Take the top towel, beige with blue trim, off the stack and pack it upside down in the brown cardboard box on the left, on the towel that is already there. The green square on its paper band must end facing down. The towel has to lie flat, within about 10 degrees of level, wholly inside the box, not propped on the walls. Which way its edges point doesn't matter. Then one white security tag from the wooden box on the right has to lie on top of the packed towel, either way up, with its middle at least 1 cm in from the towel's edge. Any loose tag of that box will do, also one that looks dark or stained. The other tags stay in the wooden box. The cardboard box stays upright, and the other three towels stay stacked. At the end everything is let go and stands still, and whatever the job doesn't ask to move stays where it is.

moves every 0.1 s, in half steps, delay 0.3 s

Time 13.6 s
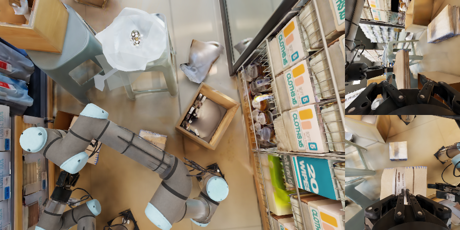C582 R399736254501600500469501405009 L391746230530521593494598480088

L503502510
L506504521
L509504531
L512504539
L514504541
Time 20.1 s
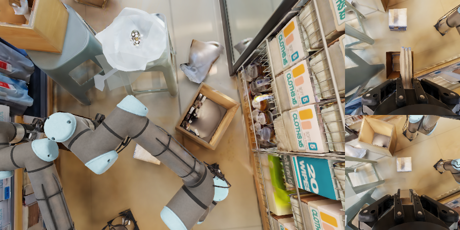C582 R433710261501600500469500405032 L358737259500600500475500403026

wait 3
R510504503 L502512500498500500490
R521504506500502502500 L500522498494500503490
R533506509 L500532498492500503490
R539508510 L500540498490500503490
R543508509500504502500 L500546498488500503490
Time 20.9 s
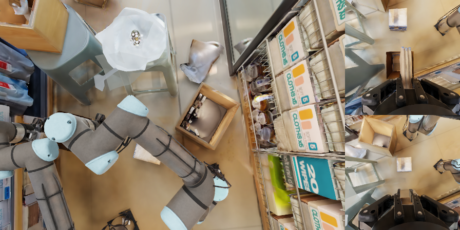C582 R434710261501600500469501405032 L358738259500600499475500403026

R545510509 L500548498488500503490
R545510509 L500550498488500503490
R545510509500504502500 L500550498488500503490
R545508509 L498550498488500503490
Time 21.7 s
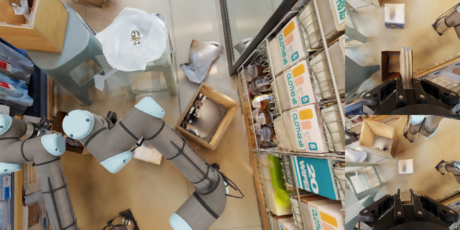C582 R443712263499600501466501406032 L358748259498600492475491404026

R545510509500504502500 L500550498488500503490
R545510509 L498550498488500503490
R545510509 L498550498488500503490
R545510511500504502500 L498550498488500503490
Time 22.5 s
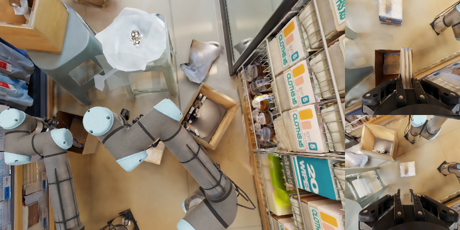C582 R455713266498600501463501407032 L358760258495598482476481405026

R545510511500504504500 L500550496490500503490
R545510511 L498550496490500503490
R547510509 L498550496490500501490
R545508509500504502500 L498550496490500501490
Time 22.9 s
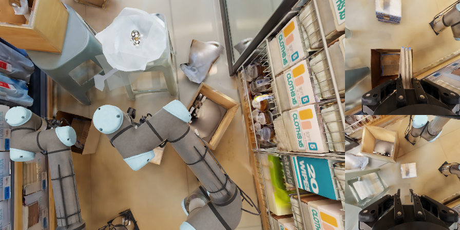C582 R460714267497600502462501407032 L358765258494597478476477406026

R545508509 L498550496488500501490
R545508511 L498550496488500503490
R545510511500504502500 L498550496488500503490
R545510511 L498550496488500503490
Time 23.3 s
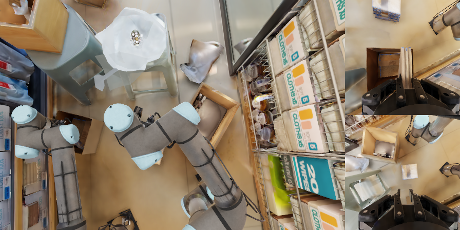C582 R466715268496600502461500408032 L358770257493596474476473407026

R545510511 L498550496490500503490
R545510511500504502500 L498550496490500503490
R545510511 L500550496490500503490
R545510511 L500550496490502503490
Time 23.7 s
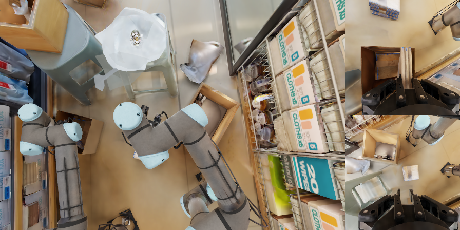C582 R471716270496600502460500408032 L358776257492595470477469408026

R545510509500504502500 L499550494490502503490
R545508509 L497550494492500501490
R545508509500504502500 L497550494492500501490
R545508511 L497550494492500501490
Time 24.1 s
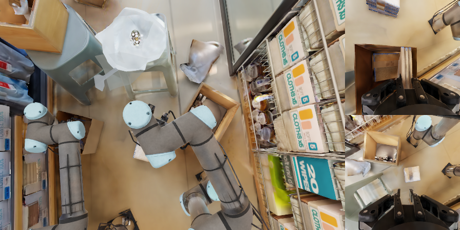C582 R478717271495600503458500409032 L358782256491594466477465409026

R547510511500504502500 L497550494494500501490
R545510511 L497550494
R545510511502504502500 L498550496496500502490
R545510511 L501542508500500500490
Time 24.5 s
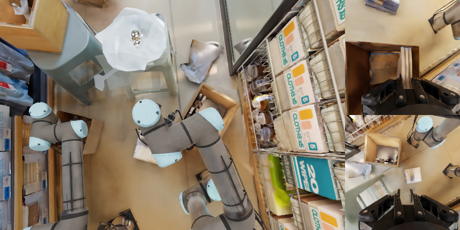C582 R483717272495600503457500410032 L357788255491593463477462410026

R545510511500504502500 L504536520502500500490
R545510511 L507526531506500499490
R545510511500504504500 L510522537510500497490
R545508511 L510518541512500497490
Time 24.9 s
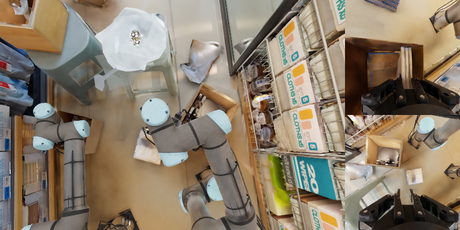C582 R488718274494600504456501410032 L357793255490592463477461411026

R545508511 L511514545514500497490
R545508511 L511516545518500496490
R545510511500502502500 L511520545519500494490
R545510511 L513522543521500494490
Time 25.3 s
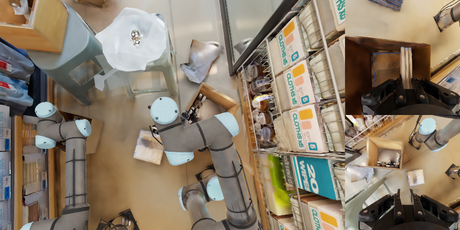C582 R494719275493600504454500411032 L358795259491594466477465409026

R545510511500504502500 L513524543521500494490
R545510511 L510524541525500493490
R545510509 L510524541529500493490
R545510511500504502500 L508526539533500492490
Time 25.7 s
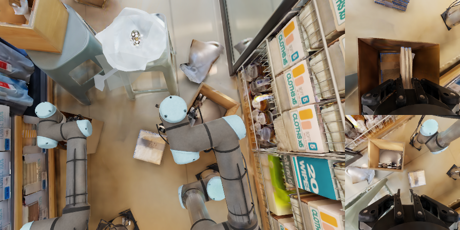C582 R500720276492600504454500411032 L360798265493597475476474407026

R545510511 L508528537535500490490
R545510511500504502500 L508530535539500490490
R545508511 L508532535541500490490
R545508511500504502500 L508532535545500489490
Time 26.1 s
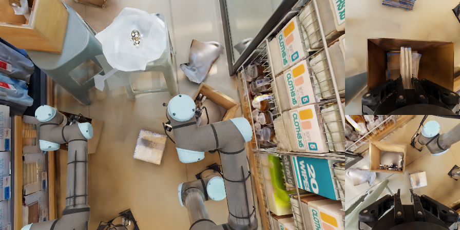C582 R505721278492600505452500412032 L361801270496599485475485404026

R545508509 L508530533547500489490
R535508508 L505522526537500490490
R533508507500502502500 L504522520533500490490
R531508507 L501522514529502493490
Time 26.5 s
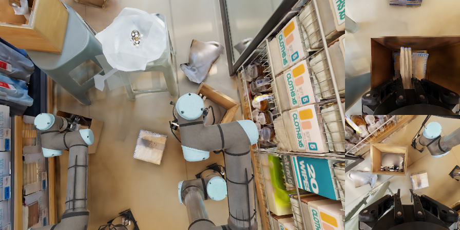C582 R511722279491599505451500413032 L362806275501600505475505403026

R529506507 L501522510527500493490
R527506507500502502500 L500522502522500496490
R525506507 L498522498518500496490
R525506507 L497520492512500497490
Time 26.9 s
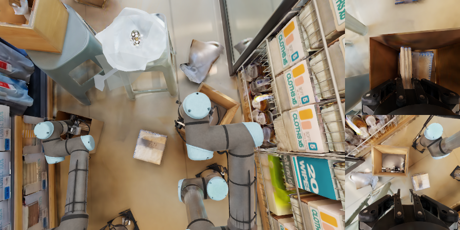C582 R515722280491599505450500413032 L363808277504598517475518405026

R523506506500502502500 L497520490508500497490
R521506506 L495516488
R519506504 L495514487
R517506504 L495510487
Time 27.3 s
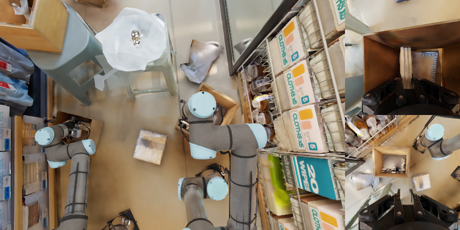C582 R518723281490599505450500414032 L363811277506597525476526406026

R515504504 L495508487
R515504504500502500500 L495508487
R513504505 L495506488498500500490
R510504503 L495506490
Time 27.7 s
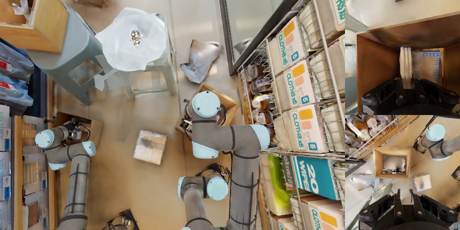C582 R521723281490599506449500414032 L363813276507596526476527407025

R510504503 L497504490
R508504503 L497504490496500502490
R508504503 L497504490
R508504503 L495504490
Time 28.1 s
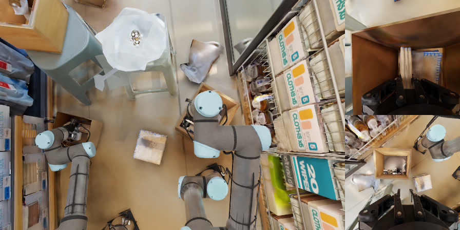C582 R522723282490599506449500414032 L362814274507596526476527407025

R508504501 L497504492
R508504501500502502500 L497504492496500500490
R508504501 L497502492
R508504501 L497502490
